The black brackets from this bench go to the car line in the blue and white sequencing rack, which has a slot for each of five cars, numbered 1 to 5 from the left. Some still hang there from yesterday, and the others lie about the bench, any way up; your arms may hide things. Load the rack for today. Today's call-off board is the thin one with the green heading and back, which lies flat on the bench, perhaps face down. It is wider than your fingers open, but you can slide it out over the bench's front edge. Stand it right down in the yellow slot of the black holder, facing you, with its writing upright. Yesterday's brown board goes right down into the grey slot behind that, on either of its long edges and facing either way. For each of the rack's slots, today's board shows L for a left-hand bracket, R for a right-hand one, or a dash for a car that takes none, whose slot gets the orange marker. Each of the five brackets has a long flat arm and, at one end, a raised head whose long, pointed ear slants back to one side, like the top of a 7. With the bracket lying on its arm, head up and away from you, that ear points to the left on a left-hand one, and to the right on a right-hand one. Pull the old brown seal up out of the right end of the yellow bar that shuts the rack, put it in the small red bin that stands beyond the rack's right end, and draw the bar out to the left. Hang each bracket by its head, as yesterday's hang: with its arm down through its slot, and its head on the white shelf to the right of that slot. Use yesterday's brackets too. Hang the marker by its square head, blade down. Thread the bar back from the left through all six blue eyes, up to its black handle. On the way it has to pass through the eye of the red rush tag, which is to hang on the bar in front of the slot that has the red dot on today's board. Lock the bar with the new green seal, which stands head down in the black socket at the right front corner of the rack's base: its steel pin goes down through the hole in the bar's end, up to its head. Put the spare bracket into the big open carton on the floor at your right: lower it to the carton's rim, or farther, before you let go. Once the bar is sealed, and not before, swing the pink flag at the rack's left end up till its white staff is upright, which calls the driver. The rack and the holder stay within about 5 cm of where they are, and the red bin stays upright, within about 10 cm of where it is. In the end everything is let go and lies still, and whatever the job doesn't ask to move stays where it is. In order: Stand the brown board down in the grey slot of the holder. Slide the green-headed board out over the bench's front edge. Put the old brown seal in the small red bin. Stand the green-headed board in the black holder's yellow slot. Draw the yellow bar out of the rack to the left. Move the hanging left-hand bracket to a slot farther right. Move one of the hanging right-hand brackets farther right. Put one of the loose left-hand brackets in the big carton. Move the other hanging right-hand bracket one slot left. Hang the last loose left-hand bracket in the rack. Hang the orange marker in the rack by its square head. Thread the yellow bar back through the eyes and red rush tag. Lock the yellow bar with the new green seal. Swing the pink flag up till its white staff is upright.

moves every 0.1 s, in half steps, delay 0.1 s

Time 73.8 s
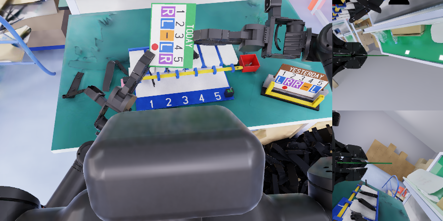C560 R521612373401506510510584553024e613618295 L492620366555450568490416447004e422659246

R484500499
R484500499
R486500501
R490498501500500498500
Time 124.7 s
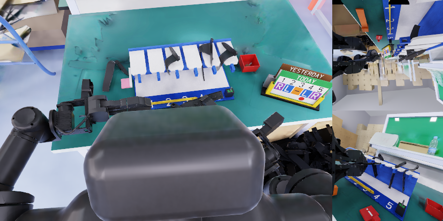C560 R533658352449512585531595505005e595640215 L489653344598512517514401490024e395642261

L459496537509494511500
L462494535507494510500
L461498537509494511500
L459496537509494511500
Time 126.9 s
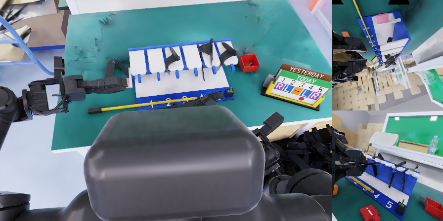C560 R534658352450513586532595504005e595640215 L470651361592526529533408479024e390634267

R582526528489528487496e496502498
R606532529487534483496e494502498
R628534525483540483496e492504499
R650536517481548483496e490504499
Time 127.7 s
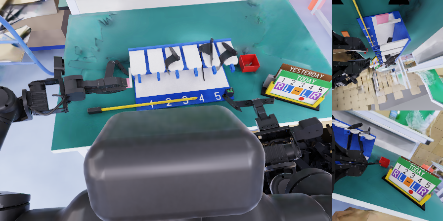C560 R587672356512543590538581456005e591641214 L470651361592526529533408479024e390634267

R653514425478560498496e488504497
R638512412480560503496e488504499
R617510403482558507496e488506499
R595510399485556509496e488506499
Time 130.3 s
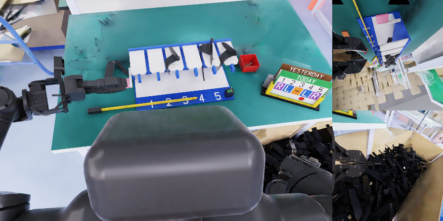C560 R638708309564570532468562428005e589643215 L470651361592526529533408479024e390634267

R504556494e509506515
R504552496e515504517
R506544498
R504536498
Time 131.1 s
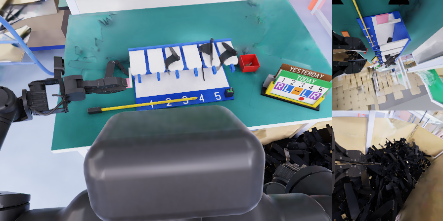C560 R639725307564570531467561428005e588645219 L470651361592526529533408479024e390634267

R502512502
R500514502
R500514500
R498516500
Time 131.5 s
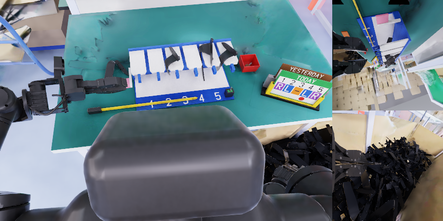C560 R640727307564570531467562428005e590645220 L470651361592526529533408479024e390634267

R500512500e511498507
R500506500e513498507
hold
hold
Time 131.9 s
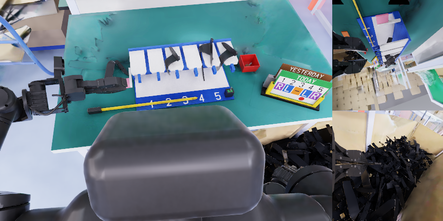C560 R640729307564570531467561428005e591645221 L470651361592526529533408479024e390634267

hold
R500500500500500500540 L493506509501500510529
R500500500500500500540 L485514519499498518529
R500500500500500500540 L480520529500498528521
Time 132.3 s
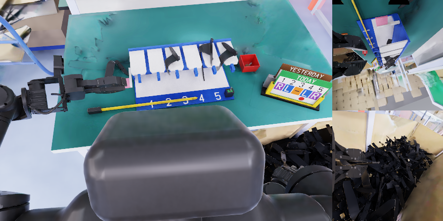C560 R640729307564571531467561428020e591645221 L468652362590531530538410479038e389633268

R500500500500500500540 L478526532498500534508
R498500500500500500528 L474522536499500536500
R498500500500500500517 L475524538499500536500
R483482493500500500506e512492493 L475524538499500538500
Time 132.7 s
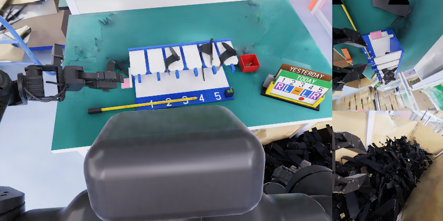C560 R640729307564571531467561428066e591645221 L463658369579553531560422481052e389628276

R469464484e513486485 L477524538499500538500
R455454485 L480522535498500534500
R449452486500496498500 L480522533498500534500e509466543
R463468493 L488514523500500522500e502470528
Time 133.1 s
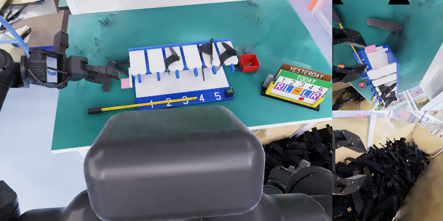C560 R633721304564570531468562428069e592643219 L457664377561573531579441483052e391623285

R462474507500492494500 L489512519499500518500
R458462525499488488500 L483520519498500524500
R448460536499484488500 L488518525500502526500
R468478522500490494500 L495510514501502514500
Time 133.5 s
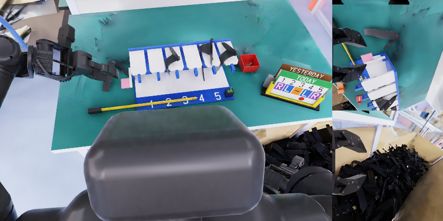C560 R625713307566566535477563426069e592643218 L453667382547583531588456483052e393618291

R468480522500490494500 L493510513499500512500
R458468533501486488500 L485518517497500520500e510474525
R449464540501484486500 L488518523498500524500e514470531
R466480524499490492500 L491512515499500516500
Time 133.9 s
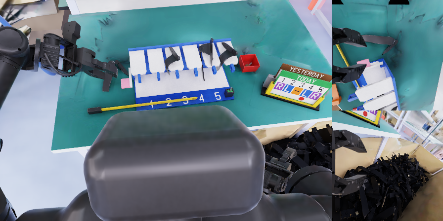C560 R618707313568560542489565425069e590645219 L450670386536588530593468484052e396615296

R466478526499490492500 L495512514499500516500
R458468535499486486500 L485518521500500522500
R451464540499484486500 L490516523498502522500
R468478524499488492500e499506512 L491510515499500516500
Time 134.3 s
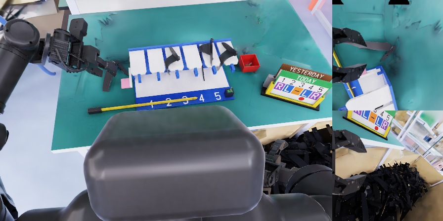C560 R610700320569554548502565424069e587647221 L447673390522593530597482484052e400612300

R466476526499488492500e499506512 L493510515499500514500e511478517
R458466535501486486500 L489516517499500518500e518476523
R451460542501484486500 L487516519500500522500
R466478526499490492500 L493512513499500516500
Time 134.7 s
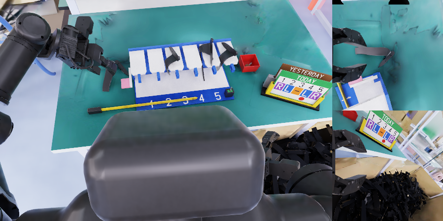C560 R602694326568548555515564425069e586649223 L444676394510595530599494485052e403608305

R466474526499490492500 L497508508499500510500
R456468533499484486500 L493508509499500510500
R451462542501482486500 L495510508499500510500
R466476526499490490500 L498506504499500508500e509482509
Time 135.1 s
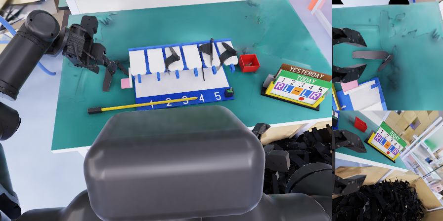C560 R594688333567543561527562427069e584650226 L442678396501595530599503486052e407607308

R466474528501488490500e484508507 Le500482506
R454472535501484486500
R447468538499482484500
R464480525499488490500 L504500500
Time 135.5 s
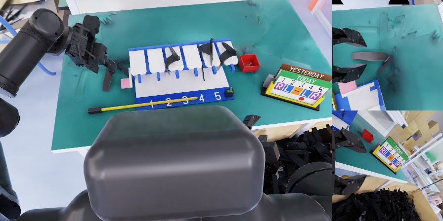C560 R586682339564537568541559430069e582652228 L441678397498596529599506486052e408605309

R464478527501488490500 L504500500
R452474535501484484500
R445470540501482482500
R445474540499480482500
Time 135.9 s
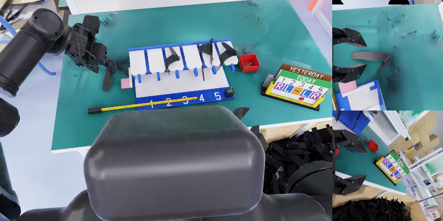C560 R577677346560530574553554435069e582653232 L442678397499596529599506486052e408604309

R443474540499478482500
R446476536501480484500 Le494488500
R444478536501480484500 Le494488500
R441482538501480480500 L494498500
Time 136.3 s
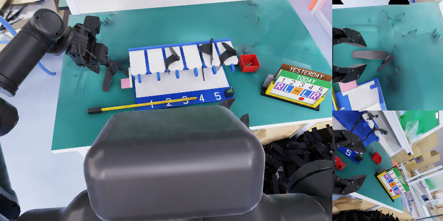C560 R566672353551524582569546444069e582654237 L442678397499596529599505486052e408604309

R448484534501482482500
R446488532501482482500
R440488534501478480500
R448490530499482484500
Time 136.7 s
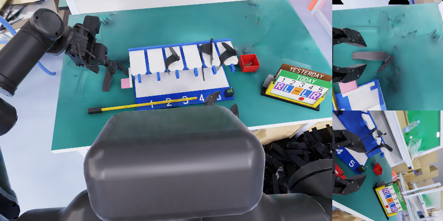C560 R554669360542517589581536455069e582655242 L442678397499596529599506486052e407603309

R448492530501482482500
R438494532501478480500
R450498526501482484500
R450498526501482484500
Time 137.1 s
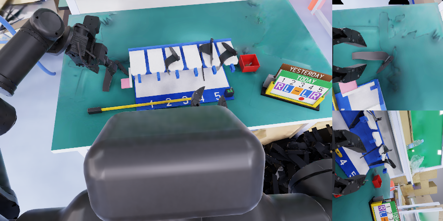C560 R543668367531513594591525467069e582656248 L442678397499596529599506486052e407603309

R440504530498478478500
R452502523501482482500
R452502523501482484500 Le496490500
R440508528501478480500e503498542 Le496488500
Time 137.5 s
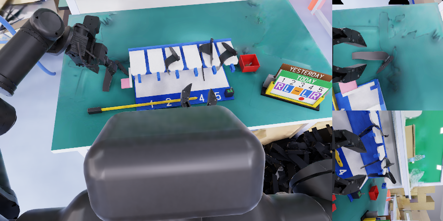C560 R532669372519510598597513480069e582656253 L442678397499596529599505486052e407603309

R452504523501482482500e503498538
R450504524501482482500
R442504526501480480500
R452504523501484484500
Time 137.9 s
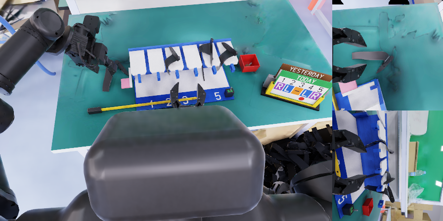C560 R521670377506508599600500494069e583656260 L442678397499596529599505486052e407602309

R459502521501486486500
R461504517499486486500
R467500514501488490500
R475500514501492492500
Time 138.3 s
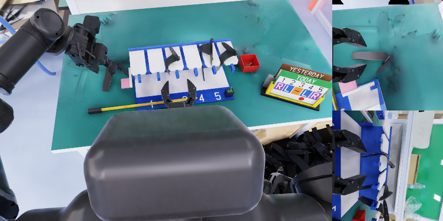C560 R512671380496508600599490505069e582655265 L442678397499596529599506486052e407602309

R481504511499494492500
R480500507500494494500
R484500505500494496500
R486502505502496496500
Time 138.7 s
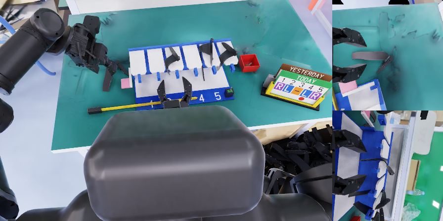C560 R508671382491509599598486510069e581655268 L442678397499596529599505486052e407602309

R488502507502496494500
R486502505500496496500
R488500505500496496500
R492502503
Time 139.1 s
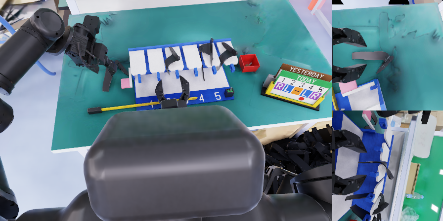C560 R506672383489509599598483513069e581655269 L442678397499596529599505486052e407602309

hold
hold
hold
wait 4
R495500520502502502460 L500520506500502498500
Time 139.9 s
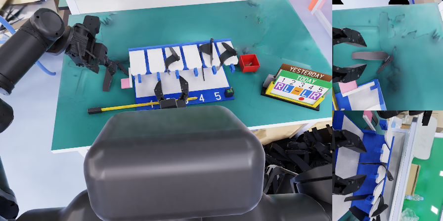C560 R505672384488509599597482513069e580655270 L442678397499596529599505486052e407602309

R491502539502506504460 L501536512
R494498530502504504466 L498530506
R498496526502502502484 L500528506
R500500530500502502494 L499528510500502500500
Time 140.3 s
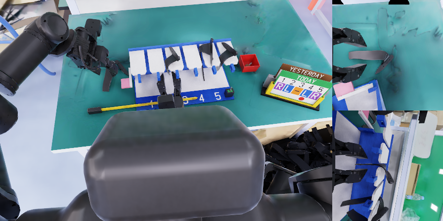C560 R503673389490508599598483511030e576655273 L442683399500596529599504485052e409603310

R500498530 L498530506
R502498524 L496522504
R501498518e500492524 L498520504
R501498516e502492524 L500518504
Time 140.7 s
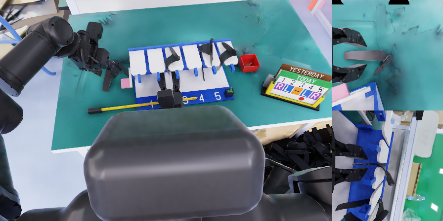C560 R503673394490508599598484511027e574655275 L442687400501596529599504484052e411603311

R499498514 L500516504
R501500512 L498514504
R499500510 L498514502
R499500512 L498516502500502502500
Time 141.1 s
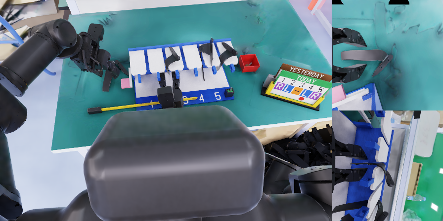C560 R503673396490508599598484511027e574653279 L442690401501596529599504484052e413604311

R501500510 L498512502
R502498506e503494514 L500506500
Re505494512
hold
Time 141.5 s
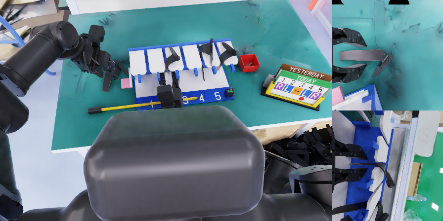C560 R503673398490508599598484511027e574653280 L442691401501596529598504483052e413604312

hold
hold
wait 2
R502500500500502500473 L498502500500500500460
R500500500500502500473 L498502500500500500460
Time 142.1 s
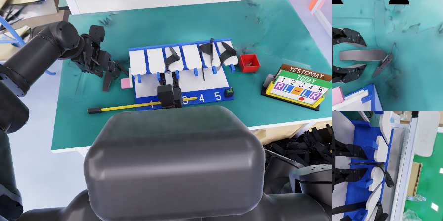C560 R503673398491507599598484510022e574653281 L442691402500596529598505483048e414604312

R498500500500500500482 L500502500500500498460
R498500500500500500495 L500502498500500500469
R500500500500500500495 L500502498500500500469
R500498500500500500495 L500502498500500500469
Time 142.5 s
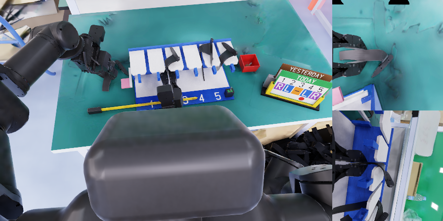C560 R503673398491508599598484510005e574653280 L442691402501595530598505483032e413604312

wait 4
R503488480 L500484498
R505476462 L500468498
R506486439 L500454506
R507498427 L503450510
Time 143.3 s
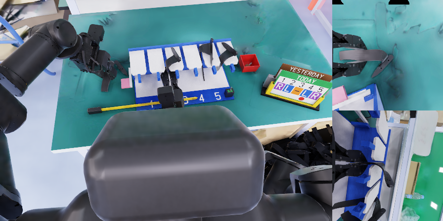C560 R504669393492507599598484510005e577653278 L442689400500596528598505483032e412604311

R507506433 L503456508
R505504433 L501464508
R507502429 L502468506
R505506425 L502470506
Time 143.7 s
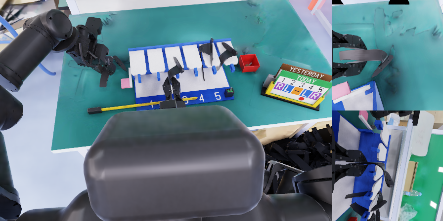C560 R506669380492507599598484509005e582654271 L442682401500596529598505483032e412601312

R474506442498498502495 L502480506
R445506456498496504495 L502486506
R435502464498496506495 L500492506
R443504490496498506495 L500492506
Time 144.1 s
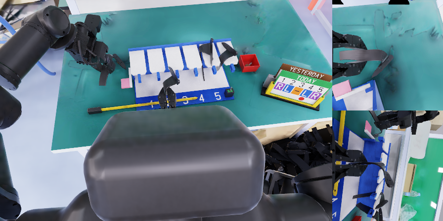C560 R500669369490507599598486511005e582655267 L442680401500596529598505483032e411600312

R449502512 L500492506
R457498519500498504495 L502492506
R465500517 L502494504
R477500510 L500496502
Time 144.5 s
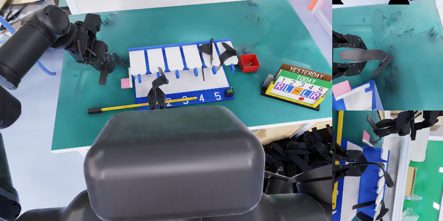C560 R491670371489508599599489512005e574656269 L442680401501596529598505483032e411600312

R487498513
R493498515e500494524
R497498516e502492526
R497496514
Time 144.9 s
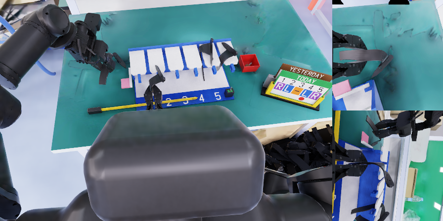C560 R489670373489509599599490512005e571656271 L442679401501596530598505483032e411600312

R497500512498500502495
R497500512
R497496514
R499498510e503494518
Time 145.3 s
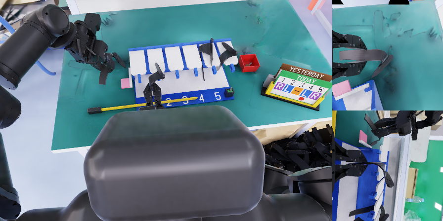C560 R488670376489509599599490512005e571655274 L442679402501596530598505483032e411600312

R498498506e505494516
hold
hold
hold
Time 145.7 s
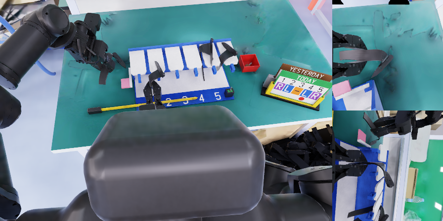C560 R488670377489509599599491512005e571655276 L442679401501596530598505483032e411600312

hold
R497500516500498498495
R494500534
R495498546502498500495
R493496547
R495498544500498500495
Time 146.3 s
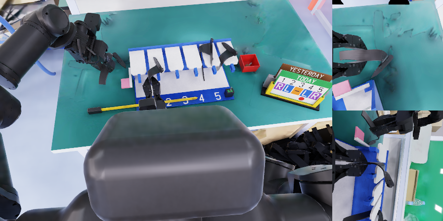C560 R487670383487509599598490514005e570654280 L442679401501596530598505483032e411600312

R495494538e494486532
R498494530e498486530
R496496524502498496495
R497502520
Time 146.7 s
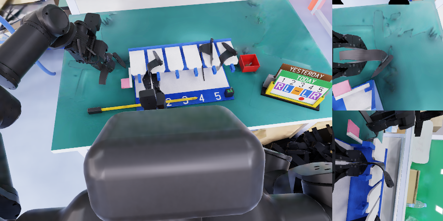C560 R486670390486509599598490515005e568652285 L442679401501596530598505483032e411600312

R499502516502500496495
R499502514
R499500510
R500502506502500496495e505492516
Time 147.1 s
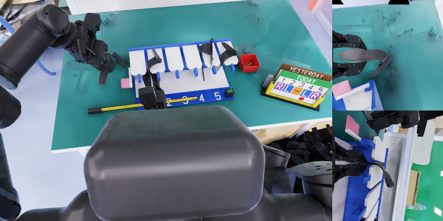C560 R486671393486509599598487515005e567651287 L442679401501596530598505483032e411600312

R502506504501498492495e507490518
R502508502501498490495
R502508500
hold
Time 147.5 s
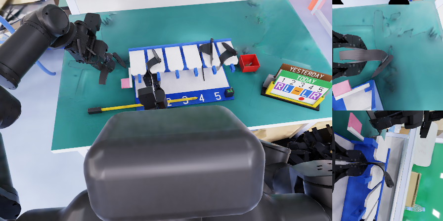C560 R486672394486509599597483516005e568650289 L442679401501596530598505483032e411600312

hold
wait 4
R498500500500500500514
R498500500500500500511
R498498500500500500509
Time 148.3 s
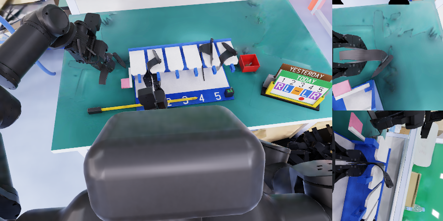C560 R487672394486509599597482516010e568650289 L442679401501596530598505483032e411599312

R500500498
R504496474 L501478510502500498490
R508496447 L499454520504502498490
R507500435 L496436528506502498490
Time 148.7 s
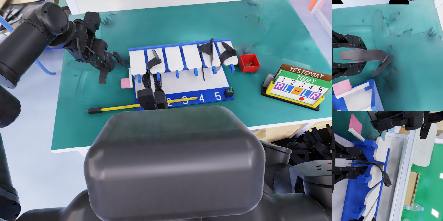C560 R487671391486509599597482515015e570650288 L442677402502595530598504482032e412598312

R508500437e533502486 L498432530506502498490
R508498441e531500488 L496436528506500498490
R506494437494496502500 L504434522508502497490
R507492429492496503500 L509434515510504497490
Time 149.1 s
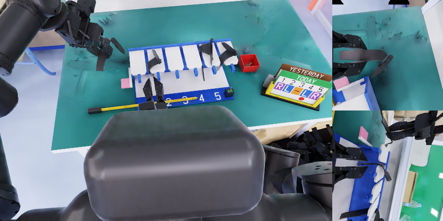C560 R488670379486509599597482516015e576651284 L442663408505594534598502481032e413591314

R509490427492496503500 L515432513512504495490
R505498452494496502500 L511456509508504497490
R514474447486494505500 L530450494514506493490
R527450426476490506500 L553430480521510488490
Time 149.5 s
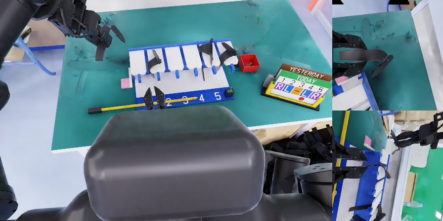C560 R490668366483515597597485520015e583650281 L445651409509591540598500478032e409588312

R531428452479490510500 L558440472523510488490
R531428488480492507500 L556462468519510491490
R534426506482492507500 L553476462516510493490e460516469
R525442508490494507500e527482506 L536480475512506495490e475506480
